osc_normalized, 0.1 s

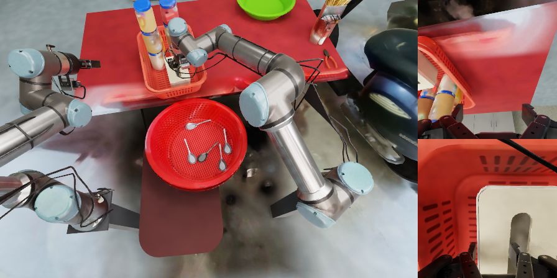R 686 81 81, 25 4 -97, -19 98 -1, 53. L 536 448 292, 70 -7 -71, 10 100 0, 88. Camera -154 3 928, 44 -2 -90, -8 -100 -1

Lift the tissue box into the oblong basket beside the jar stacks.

[-0.001, 0.001, 0.038, 0.000, 0.000, 0.000, -0.20, 0.000, 0.000, 0.000, 0.000, 0.000, 0.000, -1.00]
